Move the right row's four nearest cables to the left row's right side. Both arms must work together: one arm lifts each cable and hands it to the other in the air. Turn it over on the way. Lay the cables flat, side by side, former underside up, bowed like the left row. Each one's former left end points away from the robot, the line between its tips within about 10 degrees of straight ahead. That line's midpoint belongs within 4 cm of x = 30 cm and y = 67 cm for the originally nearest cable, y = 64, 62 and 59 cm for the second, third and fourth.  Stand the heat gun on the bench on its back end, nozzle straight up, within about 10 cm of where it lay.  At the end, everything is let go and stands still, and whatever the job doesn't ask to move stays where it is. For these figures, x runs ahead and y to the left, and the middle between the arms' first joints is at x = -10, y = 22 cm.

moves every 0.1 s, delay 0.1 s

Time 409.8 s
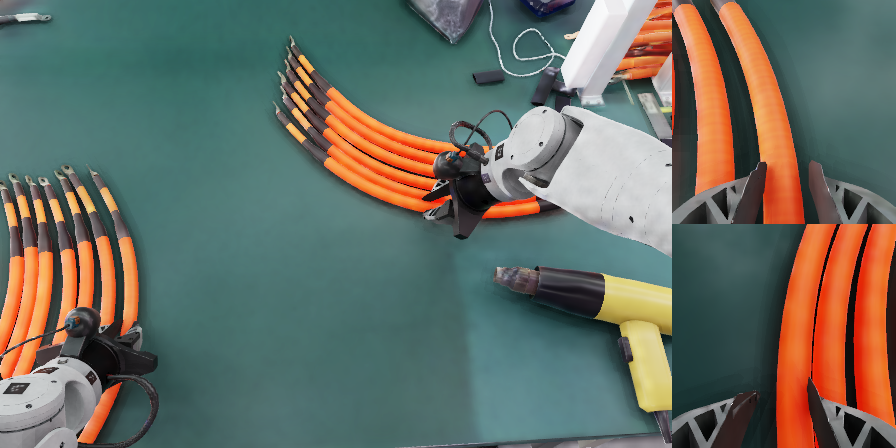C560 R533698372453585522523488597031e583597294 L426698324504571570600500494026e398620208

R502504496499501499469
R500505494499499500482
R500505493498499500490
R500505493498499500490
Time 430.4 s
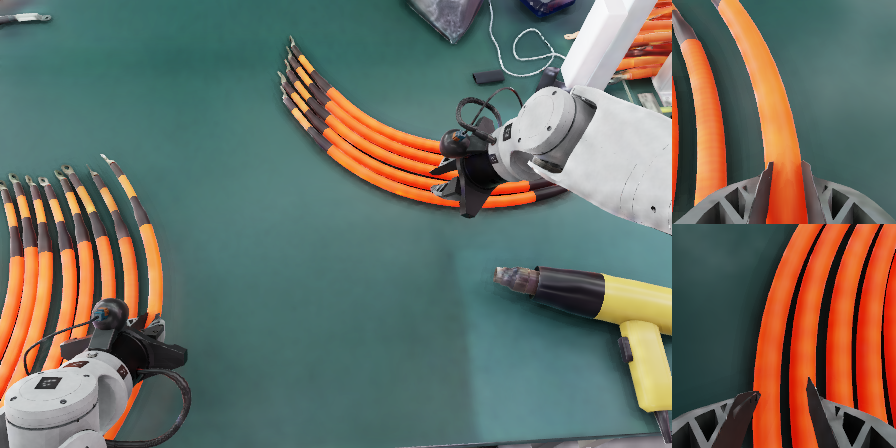C560 R536689379456584531523478595030e586594293 L437689323504571571600500495017e397619211

hold
R497511500499502500500 L497506501
R494520500498503500500 L495512501
R494521499 L497517500
R498516501 L499517500500499499490
R500511502 L500514500
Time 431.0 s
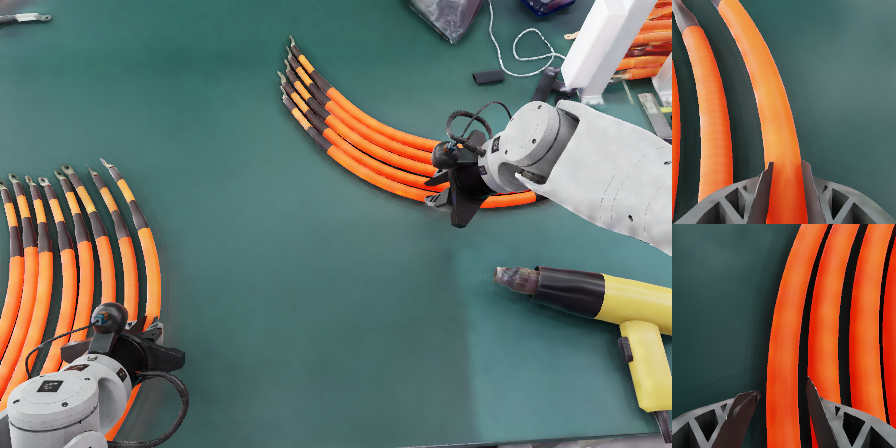C560 R534696378457585530525479595030e583597294 L435694324503570571600501495017e398621211

R499507501 L500513500
R498502497 L501509500
R497500494 L501507500
R498500492 L501504500
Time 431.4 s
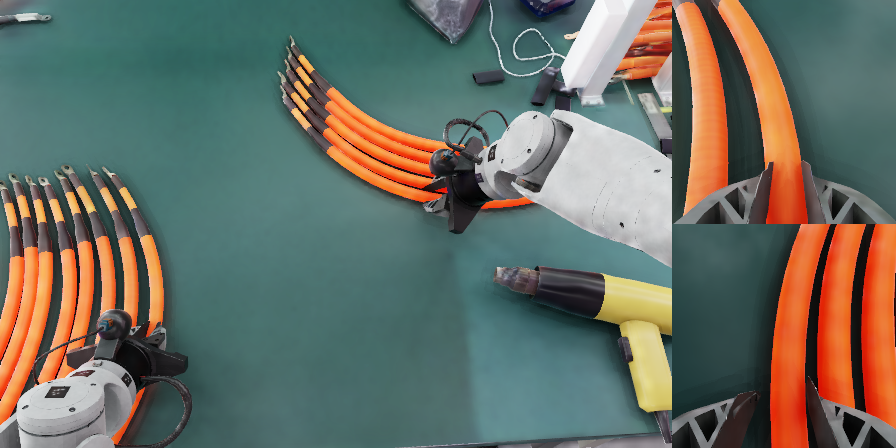C560 R534699377457585530525479594030e582599293 L435698324503570571600500495017e399623211

R498501491 L501503500
R500501497 L501501500
R501502502
R502503504 L501501499499500500514
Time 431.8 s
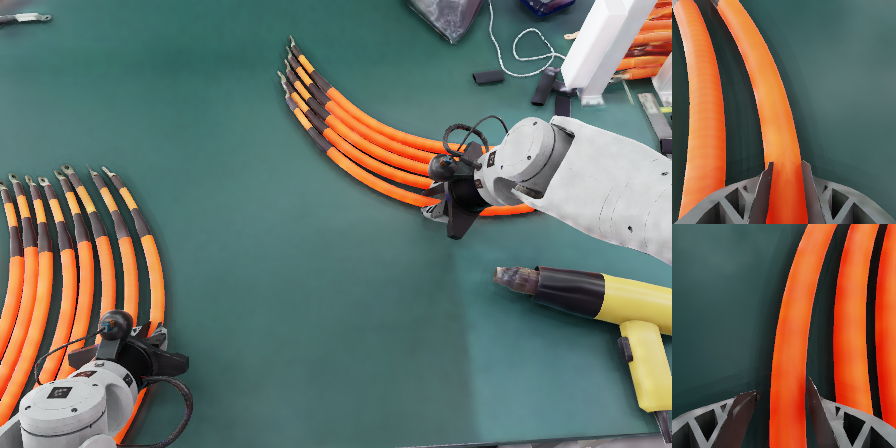C560 R533699376457585530525479594031e584598293 L435699324503570571600500496017e400624211

R501502503 L501501499499500500510
L501500500500500500507
hold
hold
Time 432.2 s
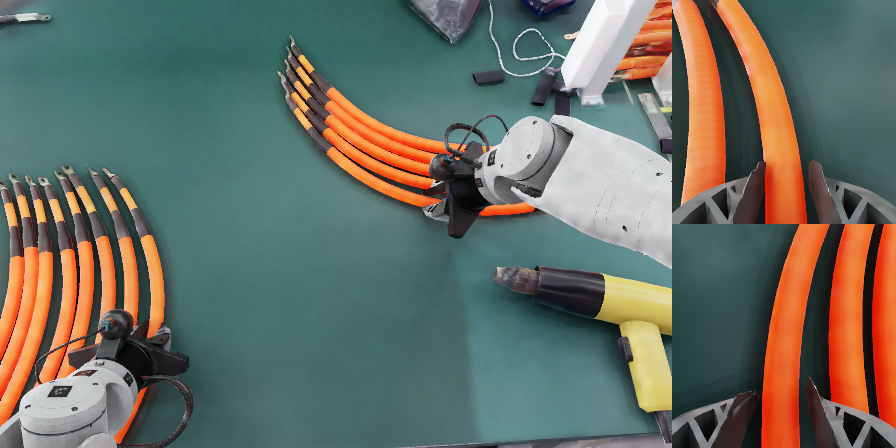C560 R534700376457585530525479594031e583599293 L435699324503571571600500495026e400624211

hold
R499500500500501501469
R500500500500501500469
R500500499500500500483
R500500499500500500483
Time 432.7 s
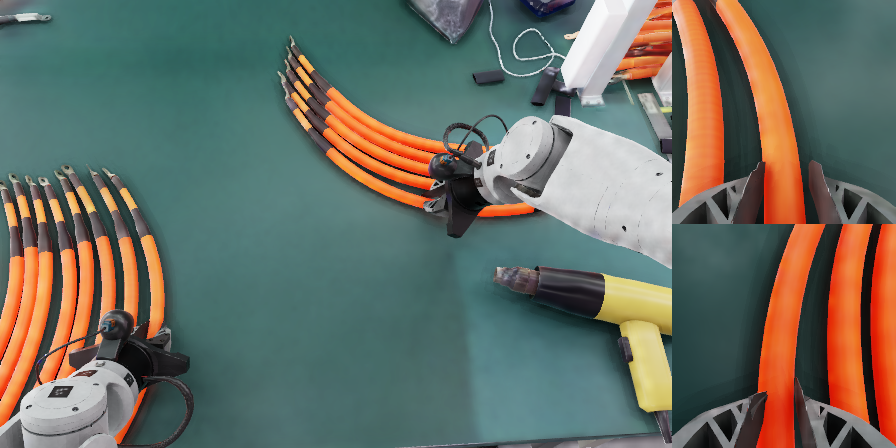C560 R534700377457585531526479594018e583599293 L435699324503571571600500495026e400624211

R500500500500500500483
R501496503 L500491500
R502491506 L501482500
R500481509 L504463503500500497500
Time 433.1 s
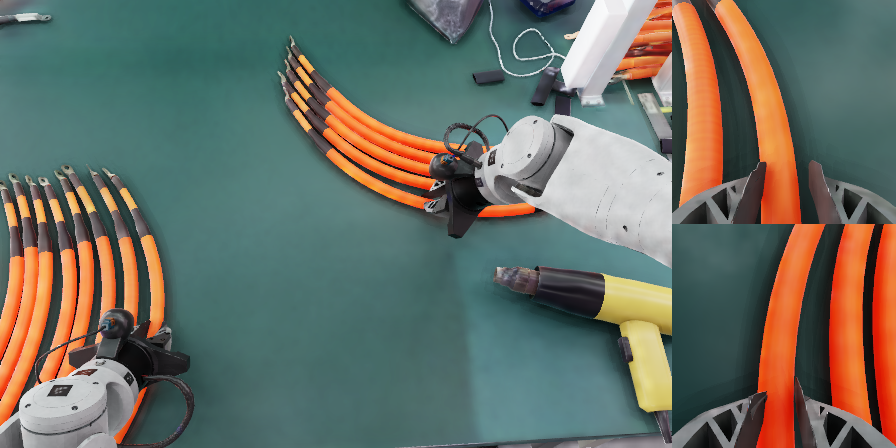C560 R534699376457585530526480595018e583598293 L436697324503571571600500496026e399623211

R497472510 L507450505500500495500
R491454510501502501490 L509451508501499488500
R488441510501503501490 L511461507501498481500
R482441508499511502490 L510469507501498480508
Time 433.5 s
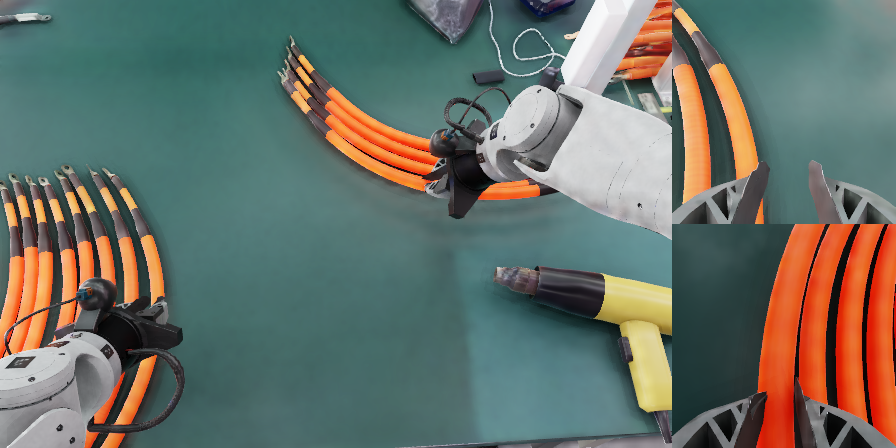C560 R532687379458586530528480594018e584592294 L440679326513569571599485497026e396617210

R481451504497520503490 L510472507501499479508
R480463499492518507490 L510474507501498479508
R481470497488515510490 L509476508500497479505
R485475499487515511490 L513477509500498478507
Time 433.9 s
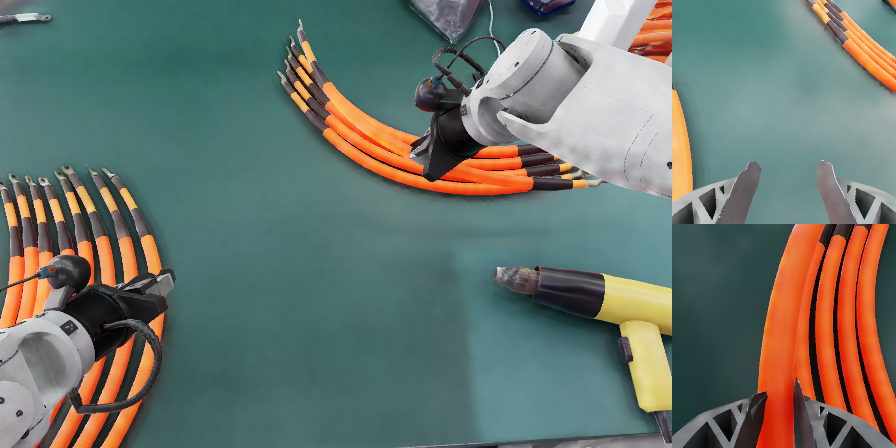C560 R525669379460586531551493586018e587583293 L446667329532560573589455498036e396615208

R483475498487514513490 L512476511501497479505
R483477497488515514490 L513476512501497479500
R482479496489515514490 L514477512501498478500
R482480494489515515490 L514479513501498478500
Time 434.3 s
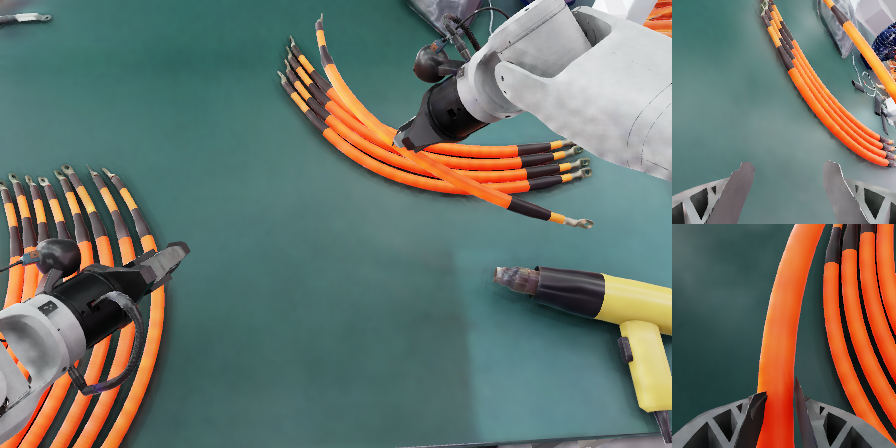C560 R518660376450584523568520571018e587583293 L452657333547546575571429499041e399621208

R481480492490514516490 L515480513501498478500
R480482490491514516490 L515481513501498478500
R479483489491514517490e514500492 L515482513501498478500
R477483488492514518490e515500491 L515483513500497478500
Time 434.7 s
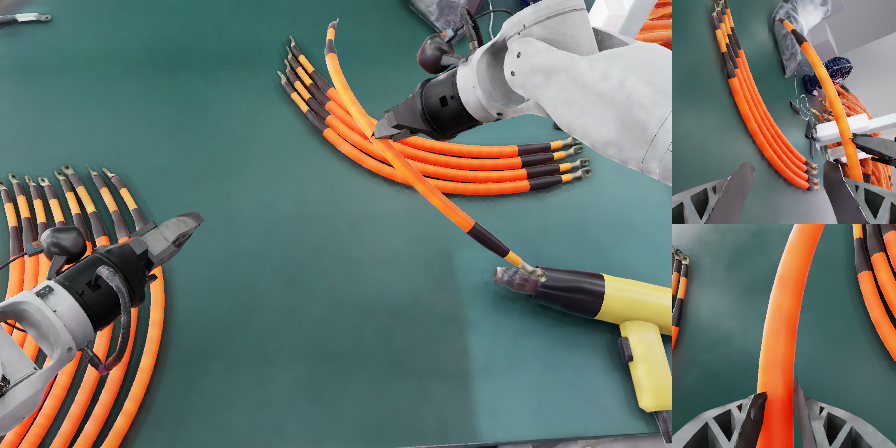C560 R510653372437574523573547549018e592586291 L459649338558528577544410499041e404629210

R479485488493514516490 L514484513500497478500
R476486485494514517490 L513486513501498478500
R474486483495514518490 L513488513501498478500
R472487480495512519490 L513489513501498477500
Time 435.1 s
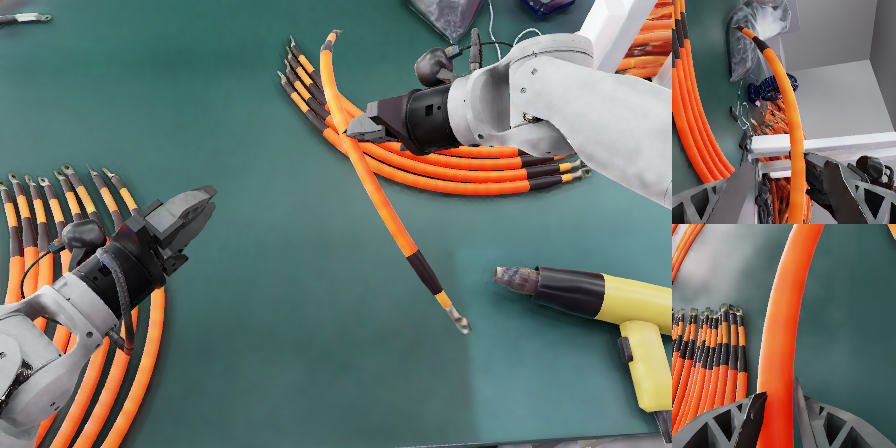C560 R500647367426559531566570527018e598588287 L465643343561507579514401499041e411638213

R470487479496511520490 L513490514501498477500
R464487474496507522490 L512493515500498483500
R458487469496502523490 L512494515500499488500
R464490473498500514490 L506495509500499494500
